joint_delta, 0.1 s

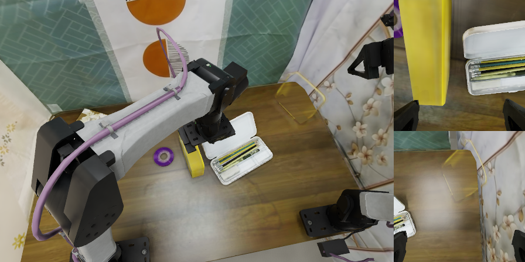R joints -13 75 92 -78 -5 -11, 283 -360 323, 48 -2 -88, -2 -100 1, 90. L joints -51 111 96 -74 0 -65, 235 24 154, 1 -1 -100, 25 -97 2, 75. Camera 3 86 665, 47 -7 -88, -16 -99 0

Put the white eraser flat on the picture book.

L443559552487503404501
